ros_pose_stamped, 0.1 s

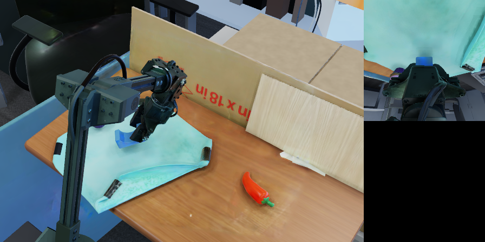R 289 126 49, -34 36 -87, -71 -71 -2, 30. Camera -153 -349 732, 54 44 -71, 63 -78 0
pose: {position: {x: 0.2892, y: 0.1257, z: 0.0494}, orientation: {x: -0.895, y: 0.368, z: 0.231, w: 0.105}}
gripper: {position: 0.0302}

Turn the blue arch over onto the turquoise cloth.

pose: {position: {x: 0.2929, y: 0.1235, z: 0.0401}, orientation: {x: -0.878, y: 0.369, z: 0.281, w: 0.123}}
gripper: {position: 0.0202}
